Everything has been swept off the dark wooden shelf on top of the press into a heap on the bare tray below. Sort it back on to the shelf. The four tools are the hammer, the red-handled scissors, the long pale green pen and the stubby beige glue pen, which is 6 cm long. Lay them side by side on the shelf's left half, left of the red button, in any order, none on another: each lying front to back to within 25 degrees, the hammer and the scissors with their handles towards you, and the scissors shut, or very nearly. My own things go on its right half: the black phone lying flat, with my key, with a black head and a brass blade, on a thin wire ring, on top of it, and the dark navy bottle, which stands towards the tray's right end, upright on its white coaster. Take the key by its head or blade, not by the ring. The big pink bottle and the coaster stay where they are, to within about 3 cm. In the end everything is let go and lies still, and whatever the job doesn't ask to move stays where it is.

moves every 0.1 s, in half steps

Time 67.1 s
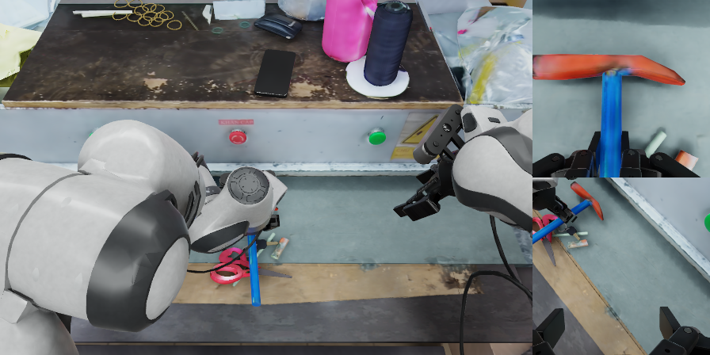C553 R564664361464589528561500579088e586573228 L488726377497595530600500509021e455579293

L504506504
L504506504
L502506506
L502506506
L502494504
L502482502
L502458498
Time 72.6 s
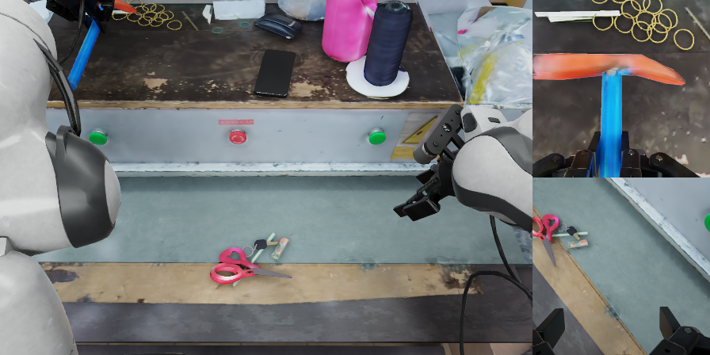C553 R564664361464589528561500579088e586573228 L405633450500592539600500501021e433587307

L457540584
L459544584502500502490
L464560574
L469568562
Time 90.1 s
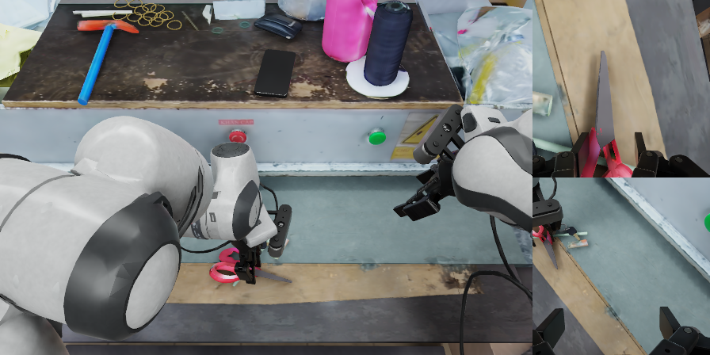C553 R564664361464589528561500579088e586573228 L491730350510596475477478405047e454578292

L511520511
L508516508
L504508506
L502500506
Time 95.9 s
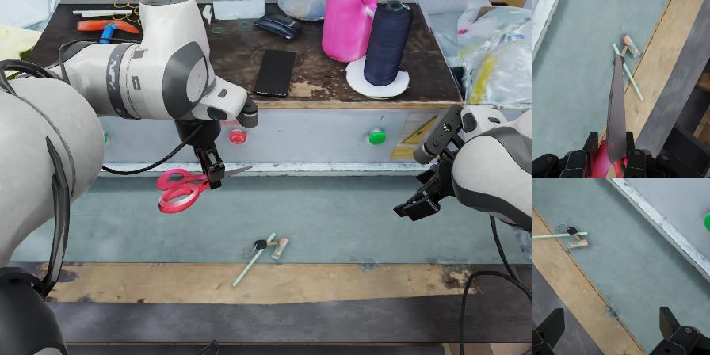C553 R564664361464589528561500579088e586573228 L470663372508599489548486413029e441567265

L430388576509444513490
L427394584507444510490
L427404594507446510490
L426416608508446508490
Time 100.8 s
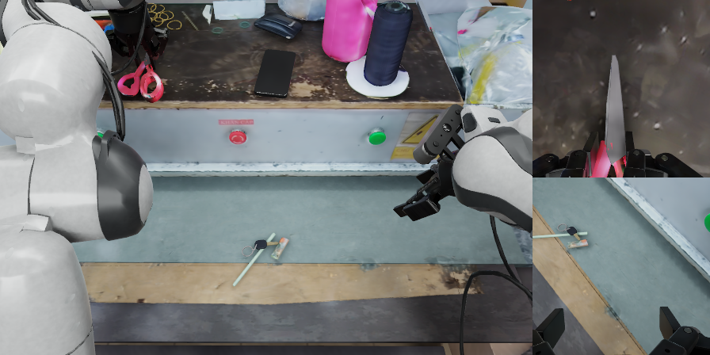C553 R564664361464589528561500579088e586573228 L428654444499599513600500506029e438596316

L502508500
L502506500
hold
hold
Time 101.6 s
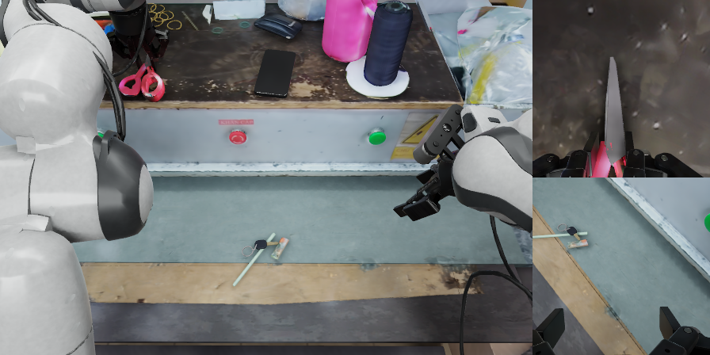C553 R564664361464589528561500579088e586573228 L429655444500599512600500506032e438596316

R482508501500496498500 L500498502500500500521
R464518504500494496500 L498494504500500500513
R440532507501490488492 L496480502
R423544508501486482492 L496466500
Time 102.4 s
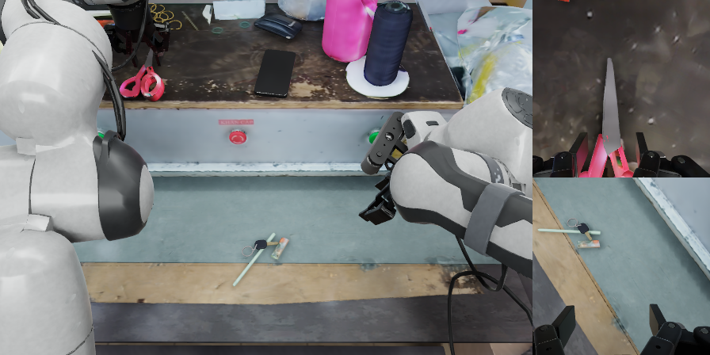C553 R547671362471593523551495586072e582570236 L429651443500599512600500506049e438596315

R443542511503488482500 L489446475
R441544513501488482492 L486450457500508496500
R439544513501486482492 L483456439502516492500
R429548516501484480493 L480460419503524490500
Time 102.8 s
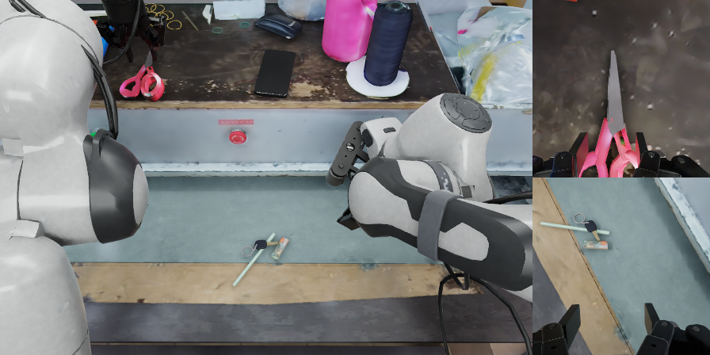C553 R537677362477595520544492590064e578567243 L428645439501599512600498504049e438592312

R441538519503488484500 L482466427505522490500
R437540521501486482491 L482476417507526490500
R435542522501486482491 L487486409509530488500
R425546524501484480495 L490496397511534487500
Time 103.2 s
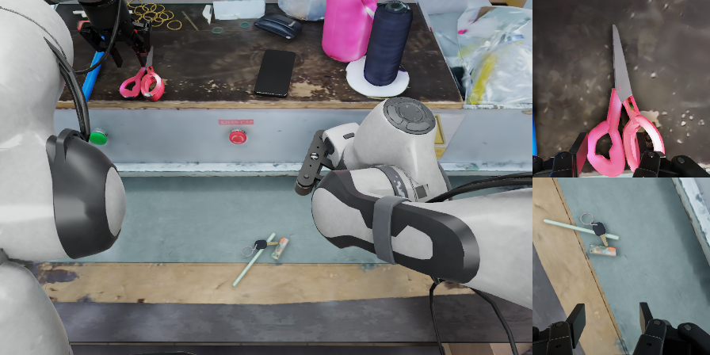C553 R527683363483597518535489593055e572566251 L425643430507599514600494493049e436583302

R439540523501488484500 L493496411511528489500
R437544523499486484492 L493500407511530491500
R435548522499484484492 L493502403513532491500
R427552524499482482492 L493508399515536491500
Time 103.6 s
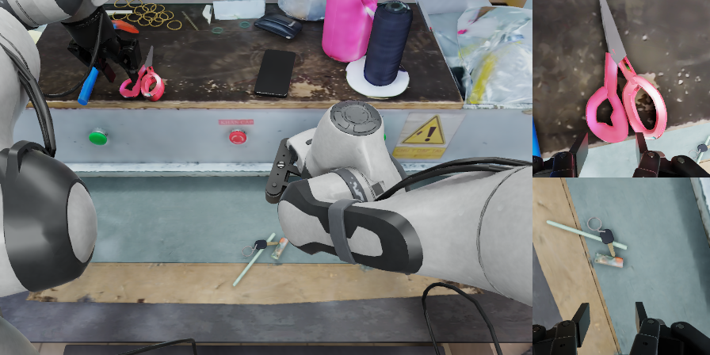C553 R517688364490598515527488596047e565566259 L423644419514598515597489480049e434575290

R439544523499486486500 L495504416514528493500
R437550523499486484492 L491506413514528495500
R435554522497484484492 L491508411516532495500
R429560522497482482495 L491512405518534495500
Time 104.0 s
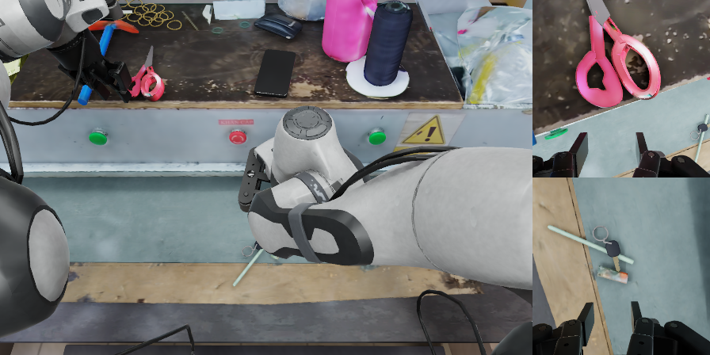C553 R508694365496599514519487597038e558567266 L421646409519597517594486470049e434571280

R441552519497486486500 L492506421516528497500
R445560519495486486500 L488508417516528497500
R447566519493484484500 L487510415518530499500
R445574519491482481500 L483516409520534499500
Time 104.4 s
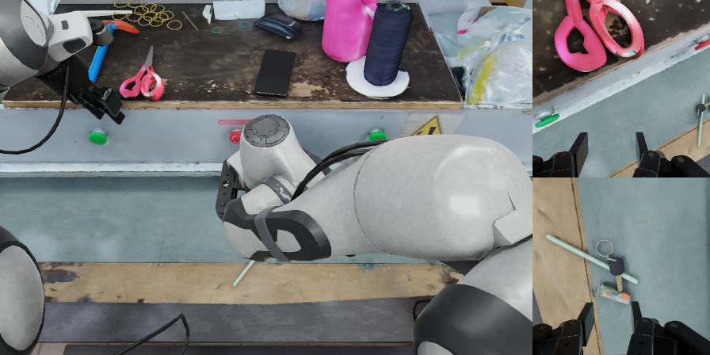C553 R498703367502599512508488599039e548570276 L420650397525595519588486455049e433567269

R457560514493488486500 L486510427516526499500
R467564514493488486500 L486512423518526501500
R479566513493488486500 L486514421520528501500
R485568513493488486500 L485520413522532501500
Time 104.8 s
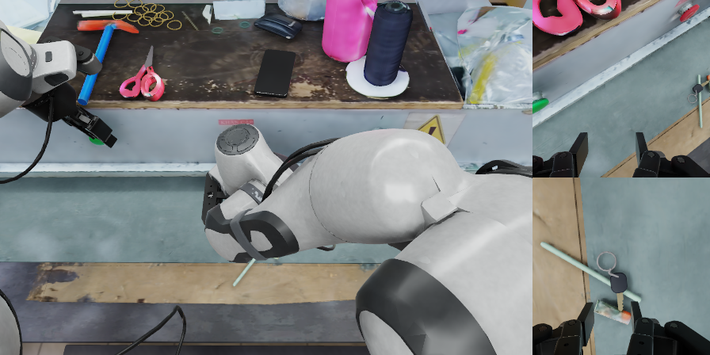C553 R493712368508599509501491600039e540575283 L417654386529593521582487444049e433566259

R491566512495490488500 L481524405522534501500
R495560510494492492500 L479524403524534501500
R500550508496494494500 L483522409524532501500
R500534506498496498500 L490510435520524503500
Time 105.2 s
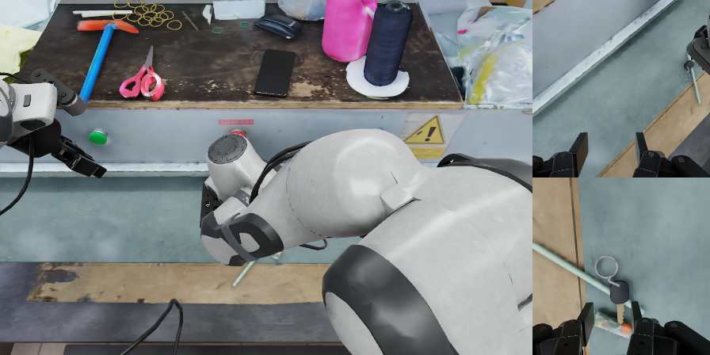C553 R493720369513599507498493600039e536579288 L414660373533591523573491432049e433566249

R498520506 L493506446518520503500
R498510506 L492504456518520503500
R496506506 L492504460516518503500
R498504506 L490504463516516503500
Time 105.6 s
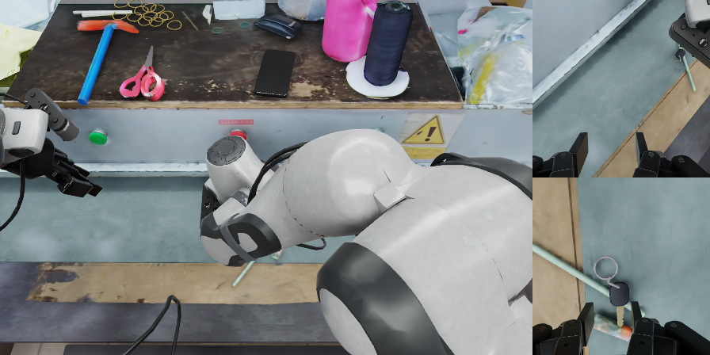C553 R493721369513599507497494600039e535580289 L414663366535590525567494426049e433566243

R498506504 L490500471514514503500
R498506504 L491496477512512503500
R498506504 L491494481512508503500
R500504502 L491494483510508503500
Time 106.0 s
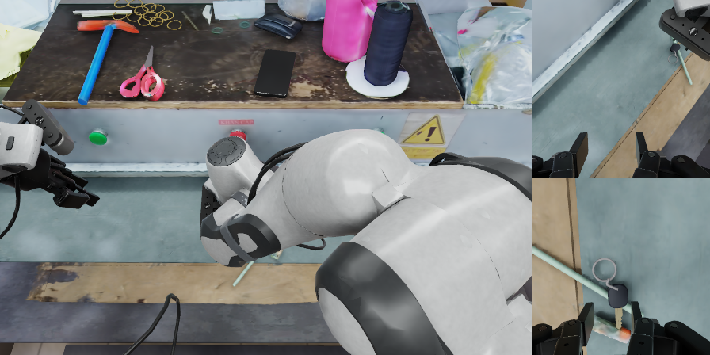C553 R492722369513599507497493600039e534580289 L413665362537590525564495424049e433567240

L491494483510506505500
L489494483510506505500
L489494485510506505500
L491492489510506505500
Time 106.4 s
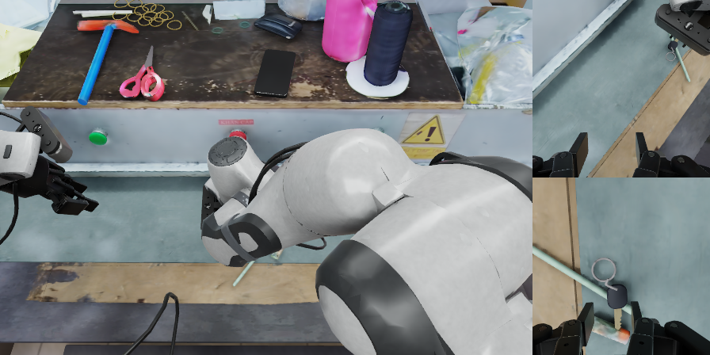C553 R493722370512599507496493600039e535580290 L413666360537589526564496423049e433567238

L490490495508504504500
L490488497508504504500
L490486499508504504500
L490486501508504504500
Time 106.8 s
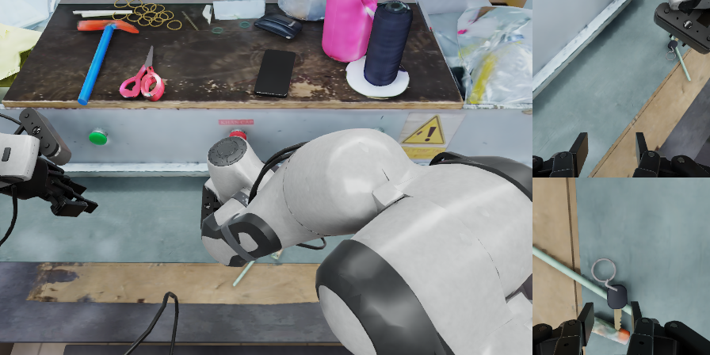C553 R493722370512599507496493600039e535580290 L413666360537589527563497423049e433567237

L492488500506504504500
L496492498
L498496498
hold
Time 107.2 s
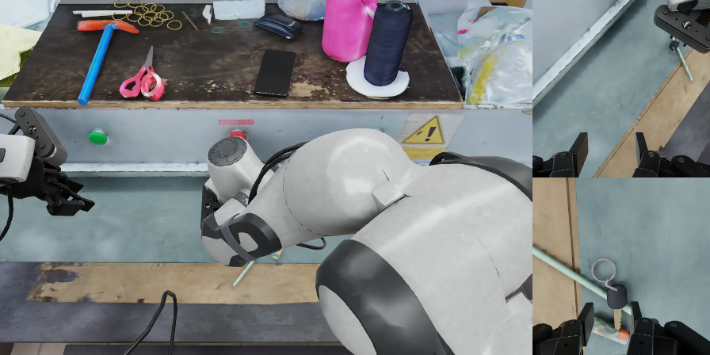C553 R493722370512599507496493600039e535580290 L412664360536589529562500422049e433567235

hold
L498504500
L498504500
hold
hold
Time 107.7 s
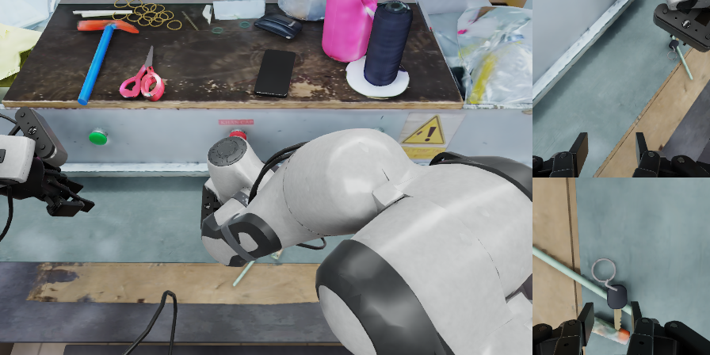C553 R493722370512599507496493600039e535580290 L412664359536589529562500422049e433567235

hold
R504504506490500505500
R507508512479502513500
R509516513473504517500
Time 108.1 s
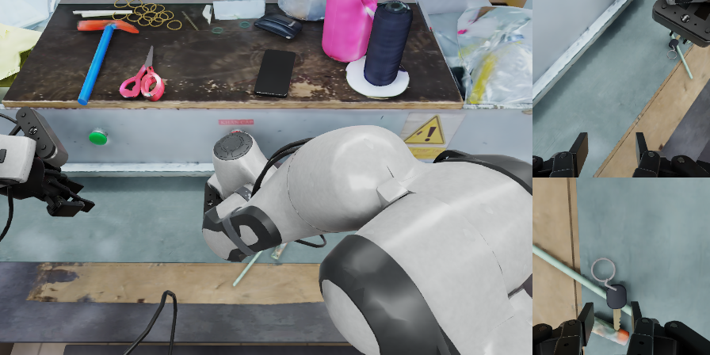C553 R493722370510599505496495600039e535580290 L412664359536589528562500421049e433567235

R507526512469506518500
R502532506473504515500
R492538500479502511500
R486536493486500507500
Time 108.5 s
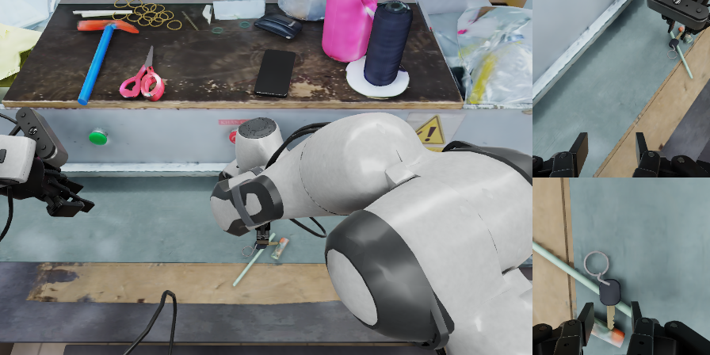C553 R496725373502600493498507600039e538583296 L412665359536589528562500421049e433567235

R485534489490500503500
R485530489492502504500
R486526491494502504500
R490522495494502504500
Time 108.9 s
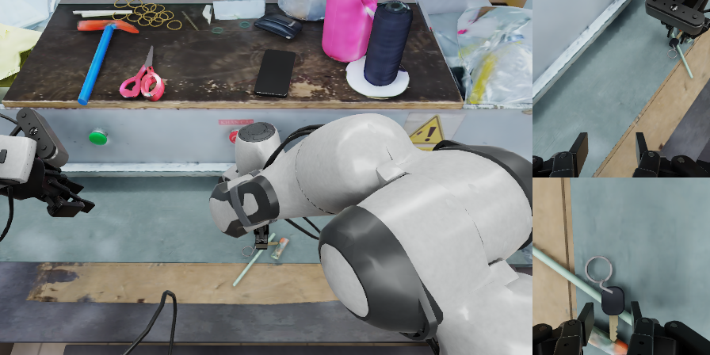C553 R495729372502600491498509600039e537585298 L412665359536589528562500421049e433567236

R490522497
R492520498
R492520496
R492518496
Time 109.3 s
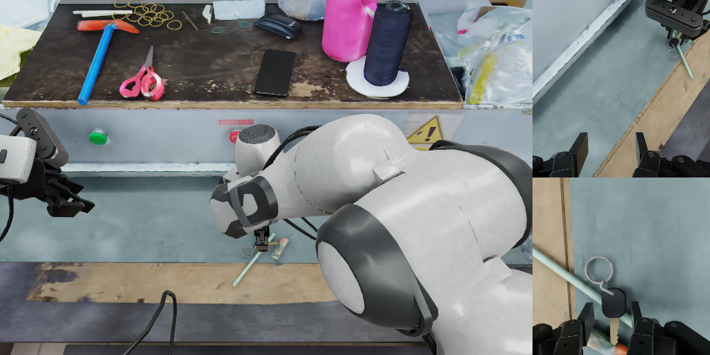C553 R495730371502599490498510599039e536586299 L412665359536589528562500421049e433567236

R490518497
R490514499
R490512499
R490510499
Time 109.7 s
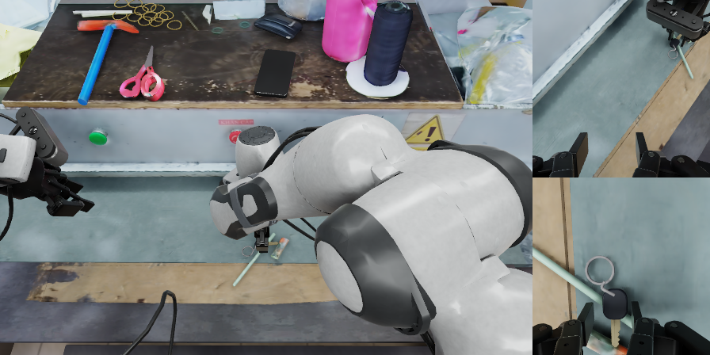C553 R495731371502599490498510599039e536586300 L412665360535589528562500422049e433567236

R490510499
R490510499
R492508502
R494506502
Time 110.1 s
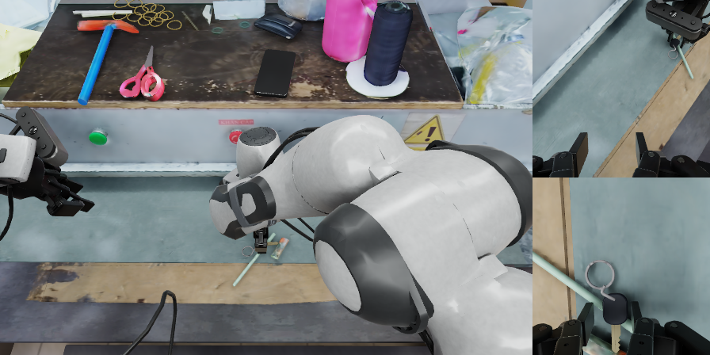C553 R494732371501599489498511599039e536586300 L412665360535589528562500422049e433567236

R496504502
hold
hold
hold
hold
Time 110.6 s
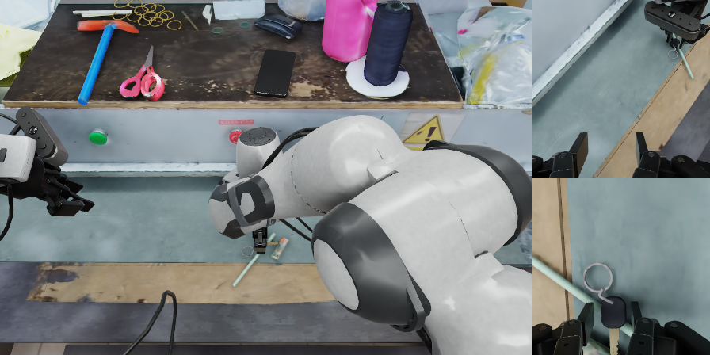C553 R494732371500599489498511599039e535587301 L412665360535589528562500422049e433567236

R502498500500500500462
R502498498500500500462
R502498498500500500466
R502498498500500500476
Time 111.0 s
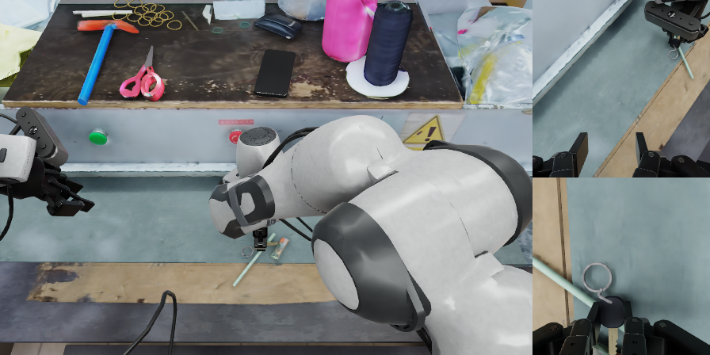C553 R494732371500599489498511599024e536587300 L412665360535589528562500422049e433567236

R500498498500500500476
R500498498500500500476
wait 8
R502486498
R502474498
R502450498
R504430496
R506404494498506498490
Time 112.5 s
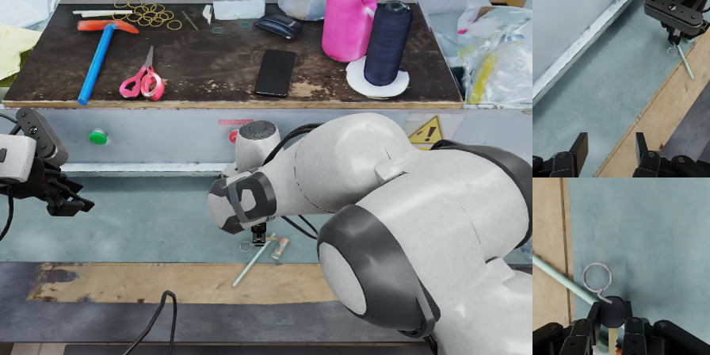C553 R493727372499600490498510600024e537584298 L412665360535589528562500422049e433567236

R510386495498512496490
R514372499500528494490
R518368501502540492490
R520366505505550490490
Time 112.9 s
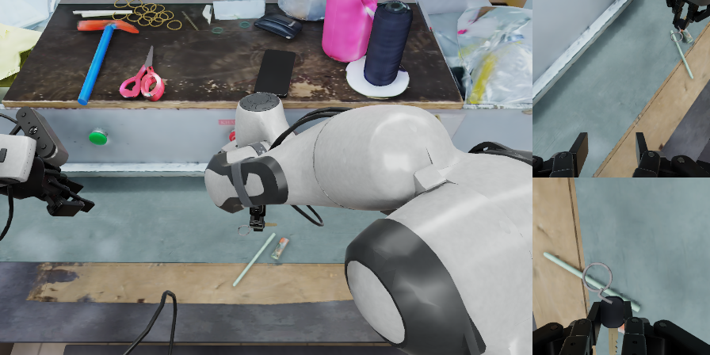C553 R493711373498600491507509599024e541579291 L412665360536589528562500422049e433567236

R520368507505554488490
R519370511505556488490
R521372517507556488490
R523374521507556488490
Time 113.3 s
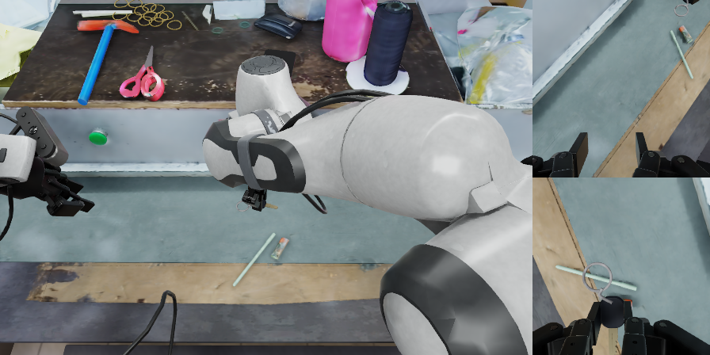C553 R494689376497600495536506593024e546573282 L412665360536589528562500422049e433567236

R525376523507556488490
R525376527505556488490
R524378529505556488490
R524380537507558488490
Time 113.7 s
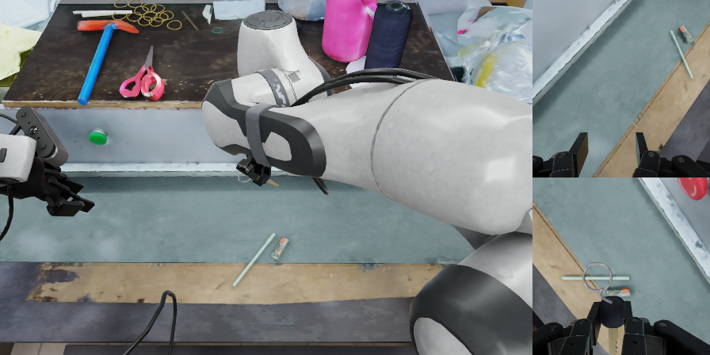C553 R495671379496600499560503580024e550570277 L412665360536589528562500422049e433567236

R524382543507558488490
R525386553507558490490
R525388561505558490490
R526398576505558490490
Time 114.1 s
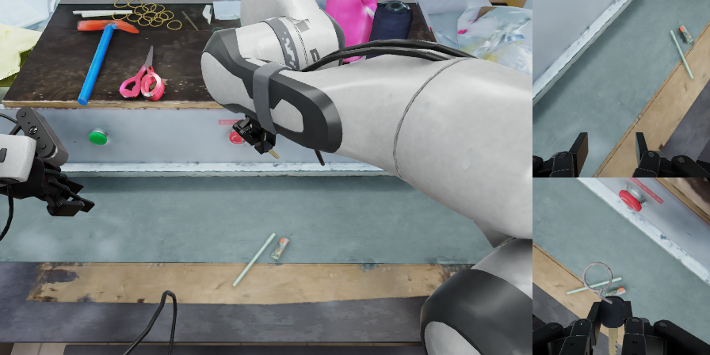C553 R497653386496600503579501561024e551570276 L412665360536589528562500422049e433567236

R525406588505560490490
R521426597505556490490
R518446603505552490490
R515464595503544490490
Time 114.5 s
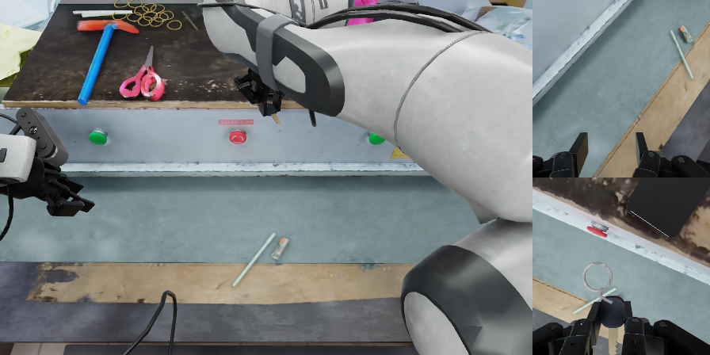C553 R499640397496600508592500540024e549572281 L412665360536589528562500422049e433567236

R515476599503544490490
R514482603502546492490
R513486597500542492490
R511490601500544494490
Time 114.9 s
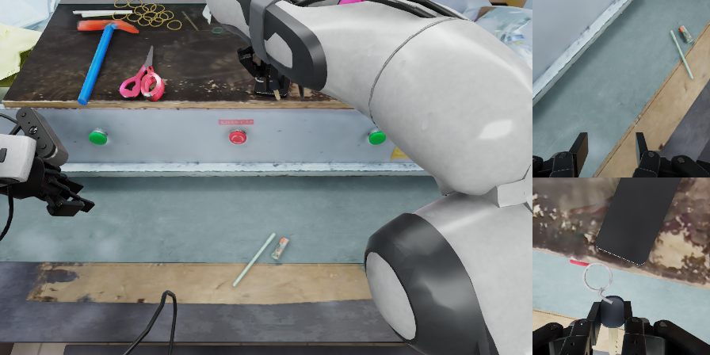C553 R501636409499599510597499522024e545577290 L412665360536589528562500422049e433567236

R508494605502544496490
R505498598502542498490e468582602
R505508600502542498490e470594607
R504516602502544498490
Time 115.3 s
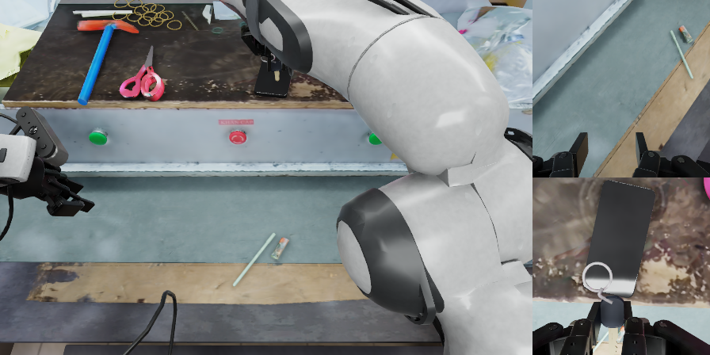C553 R503635422500599513600500504024e541585301 L412665360536589528562500422049e433567236

R503518592502540498490
R500538582502534498490
R498552568500528498490
R497550550500522498490
